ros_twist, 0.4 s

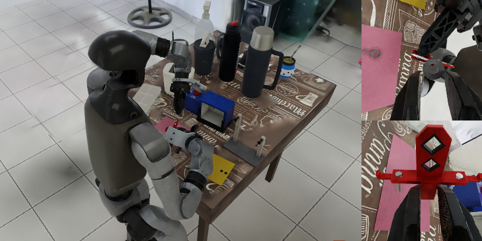R 193 7 78, 15 92 -37, 66 18 73, 14. L 225 34 139, -49 -49 -72, -66 -33 67, 21. Camera -240 -574 864, 43 56 -71, 79 -61 0

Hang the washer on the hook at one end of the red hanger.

right_twist: {linear: {x: 0.000, y: 0.000, z: 0.000}, angular: {x: 0.00, y: 0.00, z: 0.00}}
right_gripper: {position: 0.000}
left_twist: {linear: {x: -0.008, y: -0.004, z: -0.010}, angular: {x: 0.00, y: 0.00, z: 0.00}}
left_gripper: {position: 0.017}
